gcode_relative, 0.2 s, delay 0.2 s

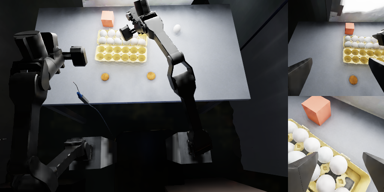R 601 4 94, 59 36 -72, 52 -86 0, 71. L 350 249 295, 79 -1 -61, -2 -100 0, 86. Camera -10 -16 841, 30 -2 -95, -5 -100 0

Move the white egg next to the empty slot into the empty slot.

T1 G91 G1 X0.1 Y0.1 Z-8.8 A-0.2 B0.4 C0.0 S48.6
